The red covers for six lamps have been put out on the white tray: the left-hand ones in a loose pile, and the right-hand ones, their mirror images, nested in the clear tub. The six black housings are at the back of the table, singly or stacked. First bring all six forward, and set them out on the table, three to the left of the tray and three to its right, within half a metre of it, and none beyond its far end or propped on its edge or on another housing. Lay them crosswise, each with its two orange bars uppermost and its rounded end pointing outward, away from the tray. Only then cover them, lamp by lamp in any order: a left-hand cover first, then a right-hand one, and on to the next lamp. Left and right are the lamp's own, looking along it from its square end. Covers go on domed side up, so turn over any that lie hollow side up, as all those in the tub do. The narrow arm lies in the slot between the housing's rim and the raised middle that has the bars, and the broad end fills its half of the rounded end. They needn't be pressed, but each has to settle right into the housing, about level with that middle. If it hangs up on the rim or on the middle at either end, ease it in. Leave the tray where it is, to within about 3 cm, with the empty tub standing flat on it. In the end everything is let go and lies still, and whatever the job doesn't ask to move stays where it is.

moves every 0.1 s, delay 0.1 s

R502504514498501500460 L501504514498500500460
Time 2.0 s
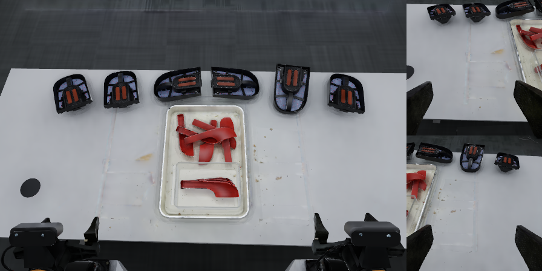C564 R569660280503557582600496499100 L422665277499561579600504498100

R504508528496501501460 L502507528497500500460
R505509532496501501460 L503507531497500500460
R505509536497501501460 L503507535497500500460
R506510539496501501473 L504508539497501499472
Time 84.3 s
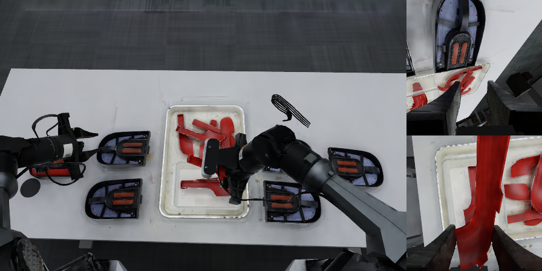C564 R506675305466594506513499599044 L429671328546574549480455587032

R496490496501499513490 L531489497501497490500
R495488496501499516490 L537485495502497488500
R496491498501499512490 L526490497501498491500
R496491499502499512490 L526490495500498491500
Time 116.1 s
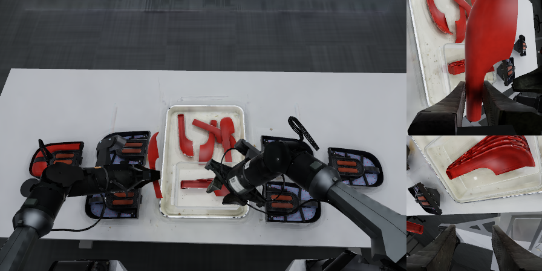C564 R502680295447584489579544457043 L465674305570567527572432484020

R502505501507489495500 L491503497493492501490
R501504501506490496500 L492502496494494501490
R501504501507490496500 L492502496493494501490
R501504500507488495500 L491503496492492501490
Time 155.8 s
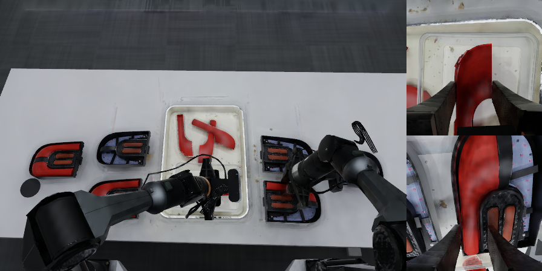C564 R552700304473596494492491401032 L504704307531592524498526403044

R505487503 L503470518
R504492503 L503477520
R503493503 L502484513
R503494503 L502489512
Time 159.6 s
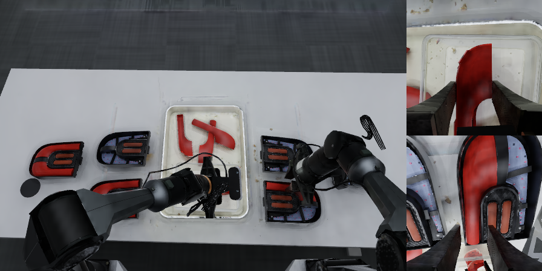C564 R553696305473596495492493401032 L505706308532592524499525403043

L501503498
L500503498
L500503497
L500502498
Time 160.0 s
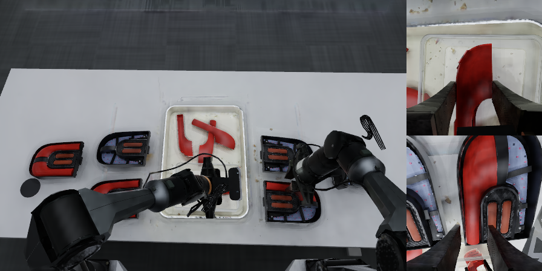C564 R553696305473596495492493401032 L505706308532592524499526403043

L500501498
hold
hold
hold
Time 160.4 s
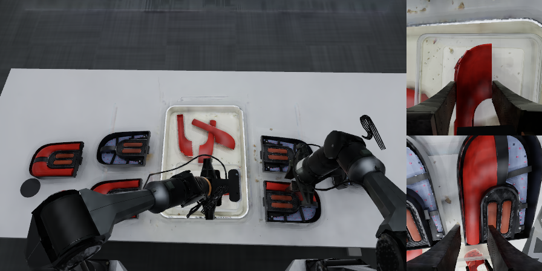C564 R553696305473596495492493401032 L505707308532592524498526403043

hold
L500492500
L500485500
L499473502
L500462503
L501460514
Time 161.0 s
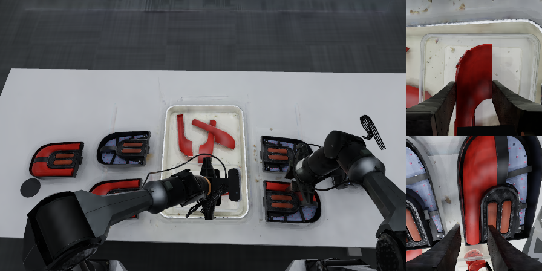C564 R553696305473596495492493401032 L504704308532592524498526403043

L500464524
L499475525
L498484521
L498491515
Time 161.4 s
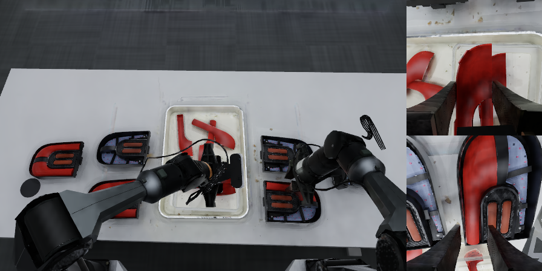C564 R553696305473596495492493401032 L505694314533591525498527404043

L498494512
L499496510
L499496510
L499496510
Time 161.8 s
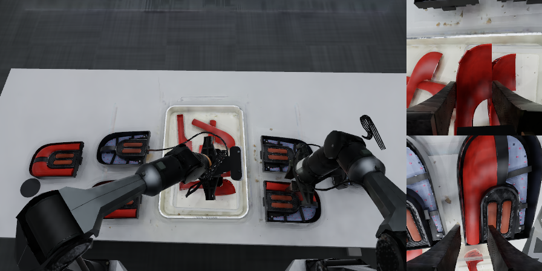C564 R553696305473596495492493401032 L505692317533591525498527404043

L498496510
L498497507
L498498504
L499498502
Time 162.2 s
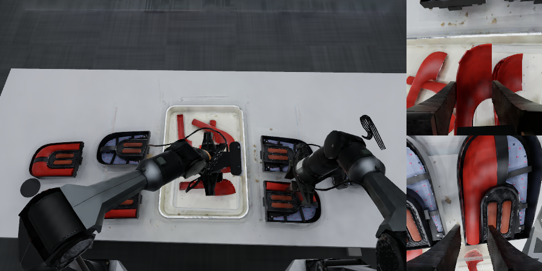C564 R553696305473596495492493401032 L505692320533591525498527404043

L499498502
L499498502
L499498502
L499498501
hold
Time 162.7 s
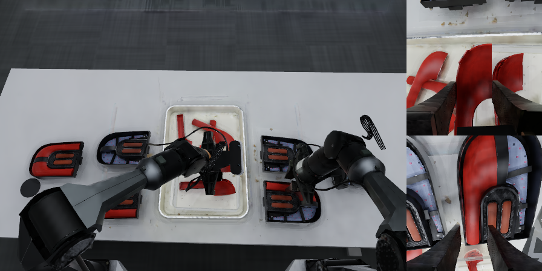C564 R553696305473596495492493401032 L505692320532591524498526404043

hold
hold
hold
L499497500498495497490
L498494499496490493490
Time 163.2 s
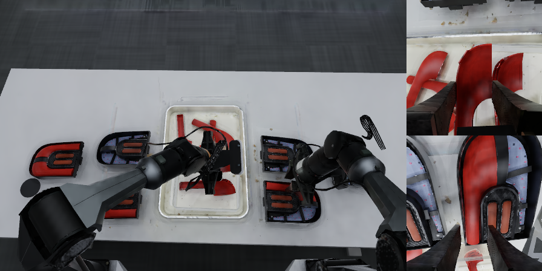C564 R553696305473596495492493401032 L505692320532592524498526403043

L497490498494485489490
L496487497492482486490
L497485497492481484490
L497484498492481484490
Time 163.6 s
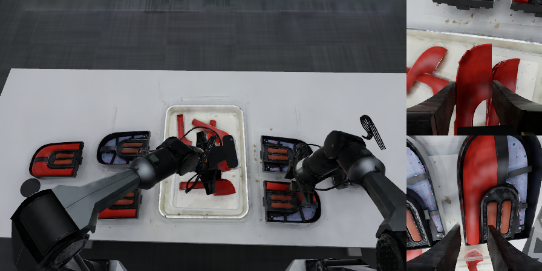C564 R553696305473596495492493401032 L504690319538590522514517403043

L498484498491481484490
L498484498491482484490
L498484498491482484490
L497483498491482484490
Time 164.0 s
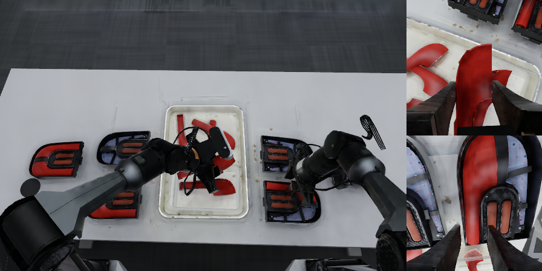C564 R553696305473596495492493401032 L503686317548585520535503407043

L497483498490482484490
L497484499490482484490
L497484499490483484490
L497484499489483485490
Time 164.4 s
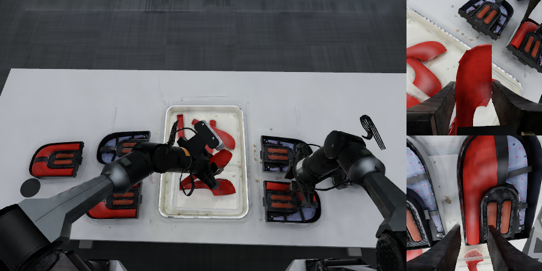C564 R553696305473596495492493401032 L503682316558579520552484416043

L497484499489484485490
L497484499489484485490
R491492500504499504500 L497485498488485485490
R483483500509498508500 L497485497487486485490
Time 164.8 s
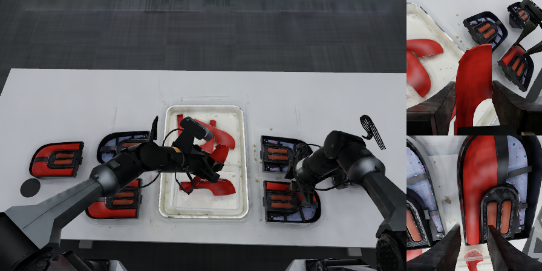C564 R553696305473596495492493401032 L503677316566571522562464430043

R474475499514496513500 L497485496486486485490
R468472497516495515500 L497485495486487485490
R467471497517493516500 L497485494485488485490
R467471498518493516500 L497485495484489484490
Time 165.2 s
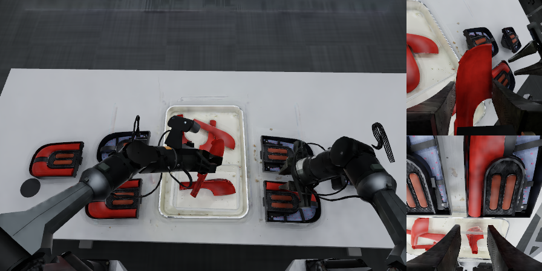C564 R546687305461592509495507400032 L502673316574563524565445448043

R468470498518492516500 L498485495484489484490
R468470498519492516500 L498485494483489484490
R469470498519491515500 L498484494483490484490
R470470498519490515500 L498484495482491484490
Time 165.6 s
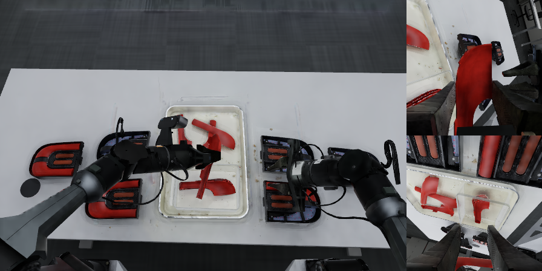C564 R535676305444580522501527404032 L502668316581554525559426467043

R472470498519490514500 L498484495482492484490
R472469498519490514500 L498484495481492484490
R473469497518489514500 L498483494481493484490
R475469497518489513500 L498483495481493484490
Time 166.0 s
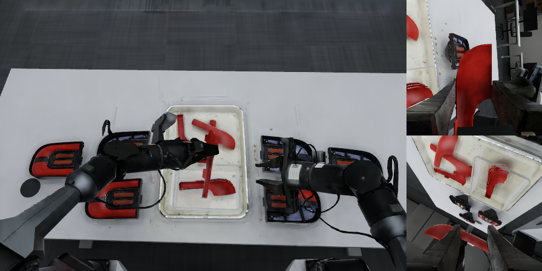C564 R526665305429564531505548412032 L502663316586544524548413489043

R476469497519488513500 L498482495481494485490
R476469495519487513500 L498482495480495485490
R477469494519486512500 L497481495480496485490
R478469494518486512500 L497481496479497485490
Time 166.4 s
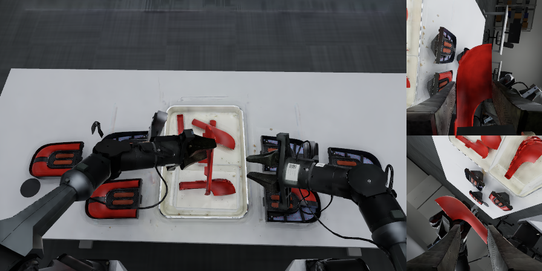C564 R519654305418546533508566426032 L501658316591534524533406511043

R480469494518486511500 L496481496479498485490
R482471495517486510500 L497483497481499486490
R486478498513489508500 L498487497485500490490
R485486500508491507500 L499490498488500492490
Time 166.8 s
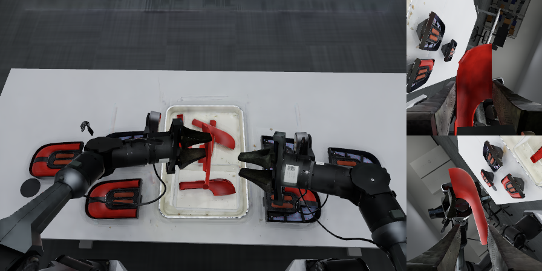C564 R513644303409531528509581442032 L500652316594525521517407532043

R483494502504492506500 L499492499490500494490
R483497502502493505500 L500493499492501495490
R485497503501494505500 L500494498493501496490
R487497502501495504500 L500495498494501496490
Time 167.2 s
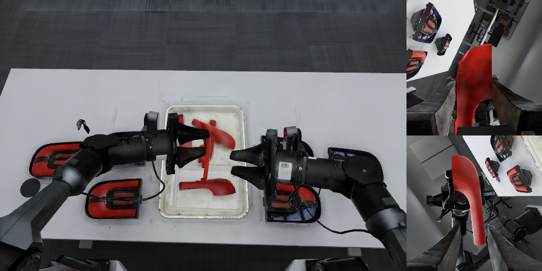C564 R508643303406525521510584446032 L499650316596521520511410541043

R488497502501495504500 L500495498494501496490
R489498502501495504500 L500495498495501496490
R489498502501496504500 L500495498495501496490
R490498502501497503500 L500496498496501497490
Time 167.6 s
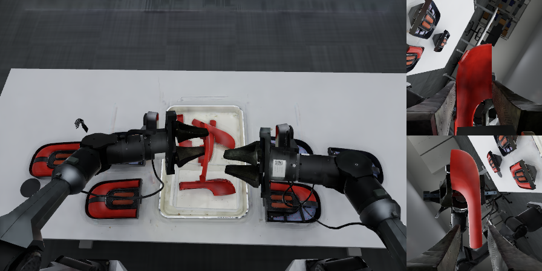C564 R505642303404522517510585448032 L499648316596519519509411545043

R493498502501498503500 L501497498497501498490
R496498502 L501498498498501498490
R497499502 L501499498
R497499501 L501499498
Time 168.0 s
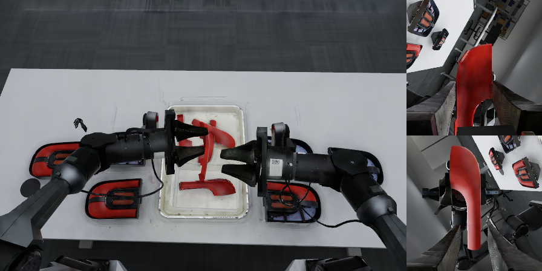C564 R503642304403520516509585449032 L499648316596518519507412547043

R497500501 L501499498
R498500501
hold
hold
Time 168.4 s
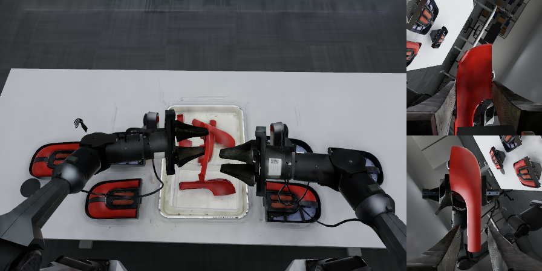C564 R503642304403519516509585449032 L499647316597517518507412548043

hold
hold
R493501502500499499500
R487503503
R485504505500500498500
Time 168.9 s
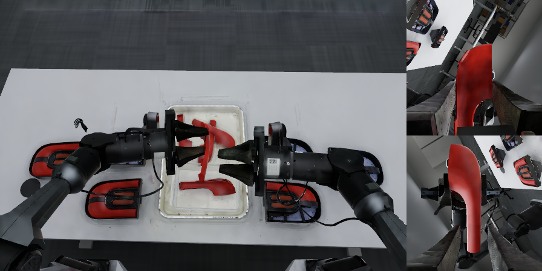C564 R501642303403519514509585449032 L499647316597517518506412548043

R491504506
R493503506
R493503506500501498500
R492503506
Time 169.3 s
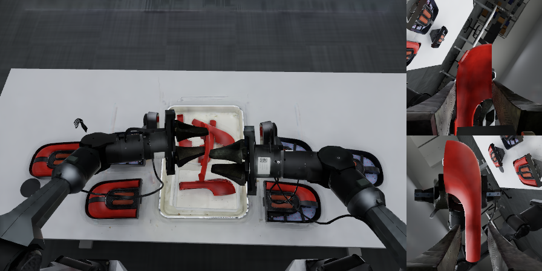C564 R497643304403520513511585449032 L499647316597517518506412548043

R493503506
R493503505
R493503505
R495503505
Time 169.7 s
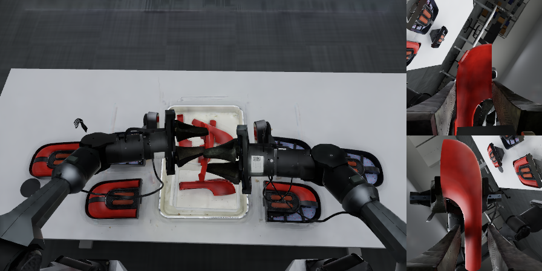C564 R494644305403521512512585448032 L499647316597517518506412548043

R498502504
R500501504
R501501503
R501501503
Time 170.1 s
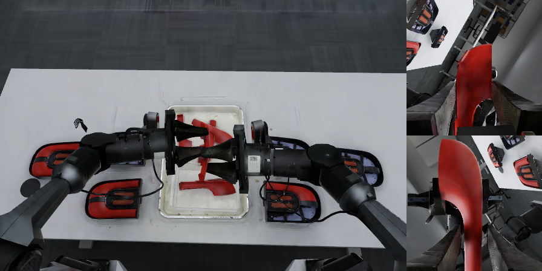C564 R493644305403521512512585448032 L499647316597517518506412548043

R501501503
R501501503
hold
hold
hold
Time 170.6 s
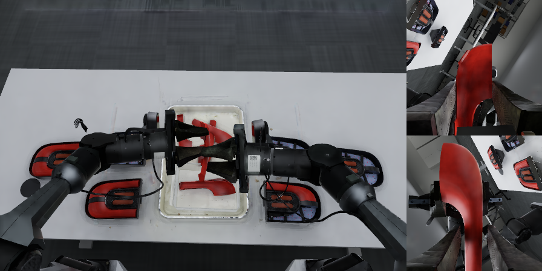C564 R494644306403522513512585448032 L499647316597517518506412548043

R500500500500500499468
R500500500500500499468
R500500500499500499480
R500500500499500499480
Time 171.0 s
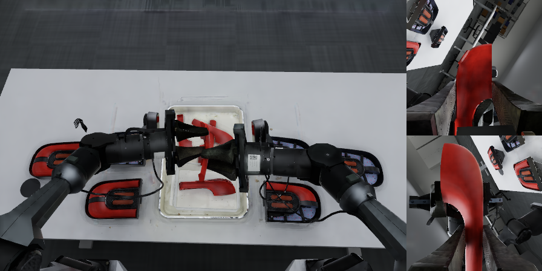C564 R493644306403522514512585448020 L499647316597517518506412548043

R500500500500500500480
hold
hold
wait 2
L500501500500500501522
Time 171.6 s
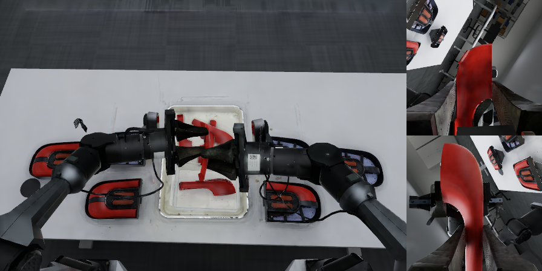C564 R493644306403522513512585448020 L499647316597517518506413548043

L500501500500500501522
L500501500500500501514
hold
hold
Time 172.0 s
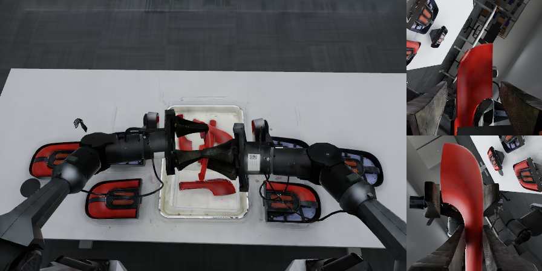C564 R494644306403522514512585449020 L499647316597517518506413548064

hold
hold
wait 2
R515500496497501499490 L486501502501497502500
R530499492496502498490 L473502502502494505500
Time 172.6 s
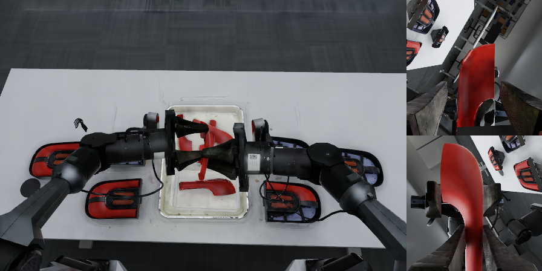C564 R494644306403522514512585449020 L499648316597518518507413549064

R527499492496502498490 L475502500502495505500
R520506488493504495490 L485512507503495509500
R516515486488507492490 L492524516504494514500
R512514489489507493490 L495521516504495512500
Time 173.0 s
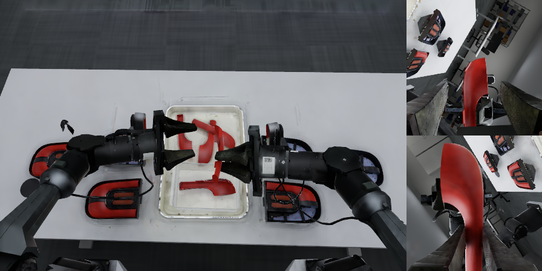C564 R501645304405526516513581443020 L492650318594525525511413547064

R514518491488510492490 L496525520504495515500
R517522491488511490490 L496528523505496518500
R514517493491509492490 L497522518504497514500
R515519493489509490490 L496523520503498515500
